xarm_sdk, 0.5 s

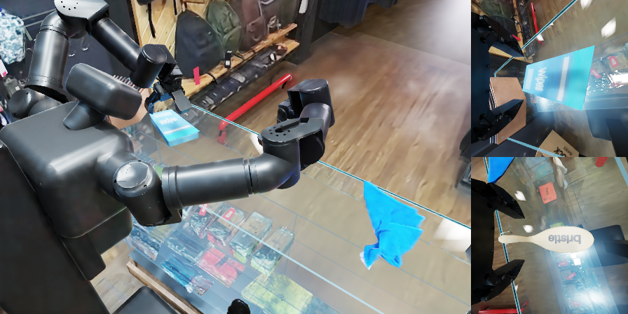R 527 -276 28, 11 -2 -99, 20 98 0, 103. L 418 253 64, 10 45 -89, -97 23 0, 103. Camera -227 -675 845, 55 47 -69, 66 -76 0
right.set_servo_cartesian([527.2, -276.1, 28.1, -179.9, 6.6, 168.6])
right.set_gripper_position(847)
left.set_servo_cartesian([417.8, 253.3, 64.1, 179.9, 27.4, -103.2])
left.set_gripper_position(850)

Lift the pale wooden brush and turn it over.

right.set_servo_cartesian([527.3, -276.0, 28.1, -179.9, 6.6, 168.6])
right.set_gripper_position(358)
left.set_servo_cartesian([417.9, 253.3, 64.2, 179.9, 27.4, -103.2])
